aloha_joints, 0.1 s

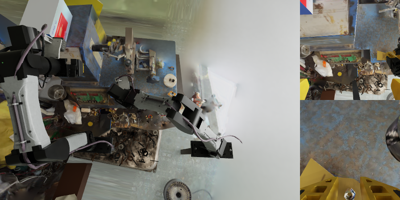R joints 65 134 99 -25 29 36, 302 154 288, 61 20 -76, 35 -94 4, 23. L joints 12 76 98 -85 8 11, 272 347 573, 48 -3 -88, -2 -100 2, 94. Camera -39 12 1132, 32 1 -95, 4 -100 1
[0.213, 1.335, 1.715, -1.475, 0.132, 0.200, 1.00, 1.135, 2.338, 1.724, -0.438, 0.501, 0.625, 0.24]

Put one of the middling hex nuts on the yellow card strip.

[0.213, 1.335, 1.715, -1.475, 0.132, 0.200, 1.00, 1.151, 2.282, 1.680, -0.427, 0.521, 0.635, 0.26]
